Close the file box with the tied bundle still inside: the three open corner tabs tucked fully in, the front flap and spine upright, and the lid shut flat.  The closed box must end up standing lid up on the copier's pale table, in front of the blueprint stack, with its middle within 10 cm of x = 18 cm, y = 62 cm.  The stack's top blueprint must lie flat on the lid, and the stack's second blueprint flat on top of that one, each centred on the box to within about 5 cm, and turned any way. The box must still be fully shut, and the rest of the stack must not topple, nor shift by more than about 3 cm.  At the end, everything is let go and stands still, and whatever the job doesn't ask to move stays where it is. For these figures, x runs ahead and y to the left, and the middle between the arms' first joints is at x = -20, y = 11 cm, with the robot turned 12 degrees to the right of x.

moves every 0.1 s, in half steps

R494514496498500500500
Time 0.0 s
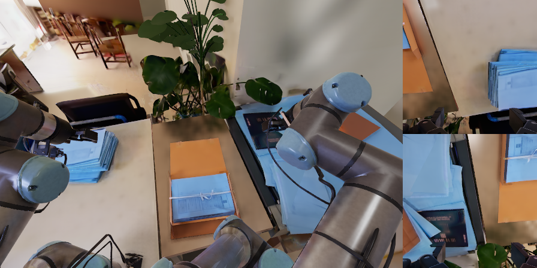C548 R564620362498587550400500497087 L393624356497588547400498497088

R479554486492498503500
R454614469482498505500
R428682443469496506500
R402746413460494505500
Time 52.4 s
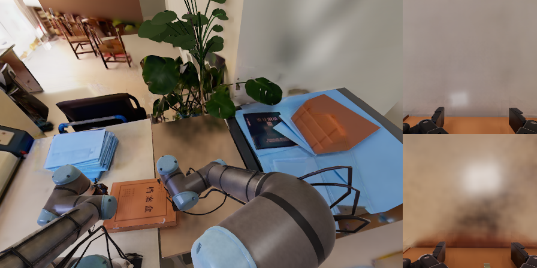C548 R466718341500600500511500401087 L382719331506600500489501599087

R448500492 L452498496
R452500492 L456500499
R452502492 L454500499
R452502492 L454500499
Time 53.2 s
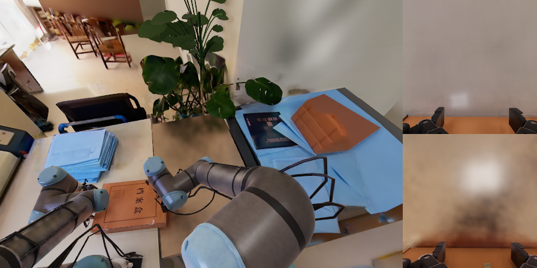C548 R455718340500600500511500401087 L371719330506600500489501599087

R448500492 L452500496
R452500492 L454500497
R452500492 L454500497
R452500494 L454500497
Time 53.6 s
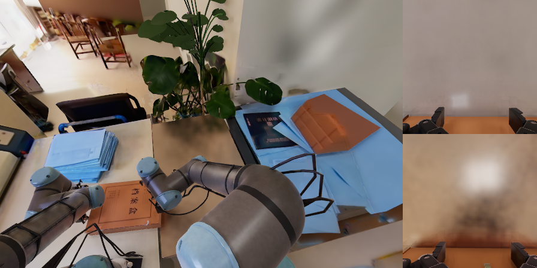C548 R449718339500600500511500401087 L365719329507600500489501599087

R450500494 L452500498
R448502494 L452498498
R448502494 L452498498500500498500
R448502492 L452498498
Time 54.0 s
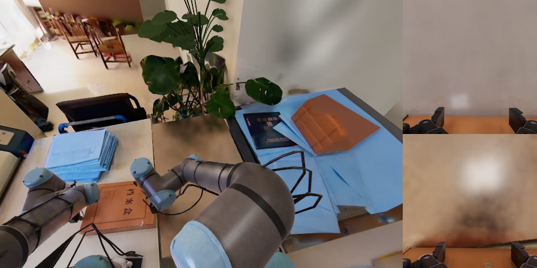C548 R443718338500600500511500401087 L359719329507600500489501599087

R448500492 L450500496
R452500492 L454500497
R452500492 L454500497
R452500494 L454500497
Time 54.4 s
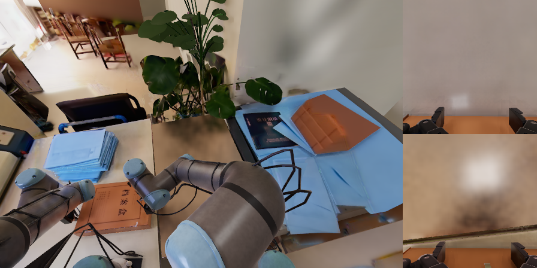C548 R438718338500600500511500401087 L354719328507600500489501599087

R450500494 L452500498
R450500494 L452500498
R448502492 L450500498
R448502492 L450500496
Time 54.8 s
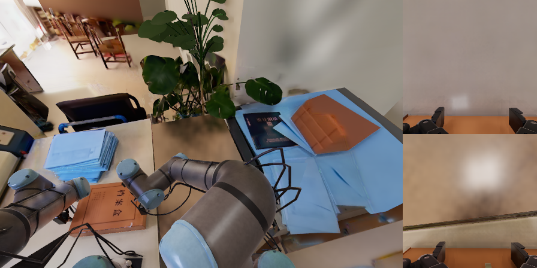C548 R432718337500600500511500401087 L348719328508600500489501599087

R448502492 L450500496502500498500
R452500492 L454498497
R452500492 L454498497
R452500494 L454498499
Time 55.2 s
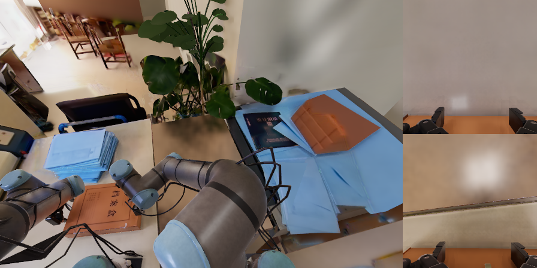C548 R426718336500600500511500401087 L342719327508600501489500599087

R450500494 L452500498
R448500494 L452500498
R448502492 L450500496
R448502492 L450500496
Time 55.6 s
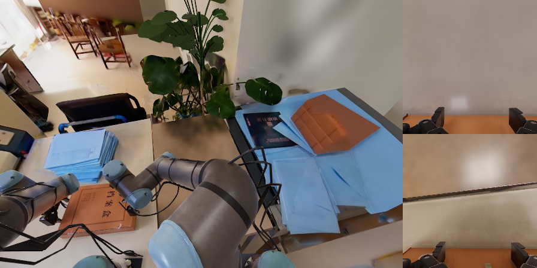C548 R420718336500600500511500401087 L336719326508600501489500599087

R448502492 L450500496
R452502492 L454500497
R452500492 L454500497
R452500492 L452500496
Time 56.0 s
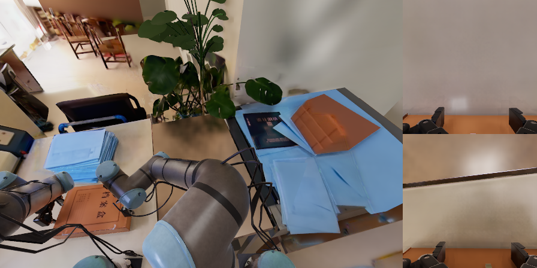C548 R415718335500600500511500401087 L331719326508600501489500599087

R450500494 L452500496
R450500494 L450500496500500498500
R448500494 L450500496
R448502492 L450500498
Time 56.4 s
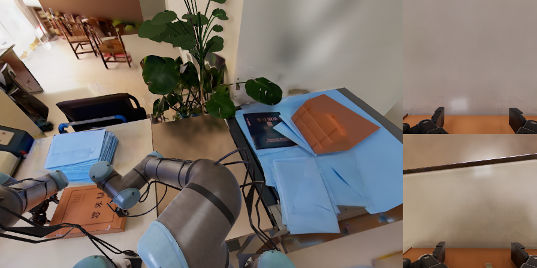C548 R409718335500600500511500401087 L326719325509600501489500599087

R448502492 L450500498
R452502492 L452500498
R452502492 L452500498
R452500492 L452500496
